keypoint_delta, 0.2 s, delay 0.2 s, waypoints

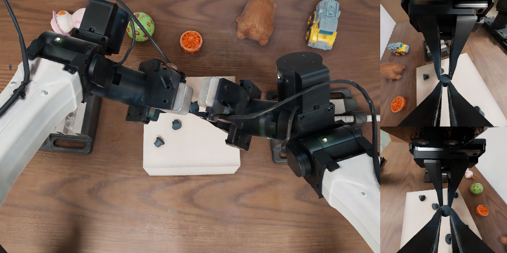R 14 529 180, -83 47 30, 25 -15 95, 15. L -11 537 187, 80 59 -10, -23 15 -96, 10. Camera 712, -1 96 27, 100 1 0

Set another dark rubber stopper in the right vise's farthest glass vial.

R500498502501500501498502492 L500501501501499502499501494
